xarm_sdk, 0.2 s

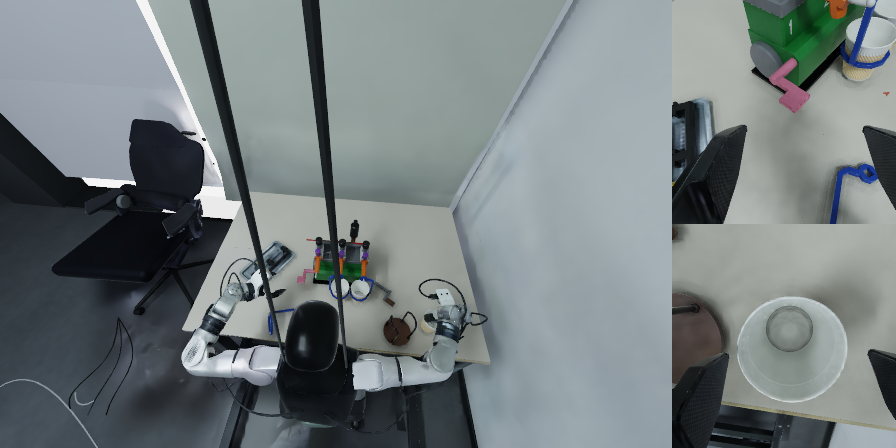R 230 -403 103, 27 7 -96, 19 -98 -2, 82. L 275 180 177, 57 -63 -52, -76 -65 -5, 71. Camera -124 -46 1026, 63 4 -77, 9 -100 2
right.set_servo_cartesian([230.2, -403.4, 102.9, -179.0, -16.3, 10.4])
right.set_gripper_position(846)
left.set_servo_cartesian([275.2, 180.2, 177.2, -174.4, -58.2, -54.4])
left.set_gripper_position(735)

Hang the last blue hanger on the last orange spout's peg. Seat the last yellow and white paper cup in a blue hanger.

right.set_servo_cartesian([246.6, -407.4, 116.9, -176.1, -34.3, 13.3])
right.set_gripper_position(850)
left.set_servo_cartesian([268.7, 150.3, 151.4, -177.7, -47.9, -53.1])
left.set_gripper_position(685)
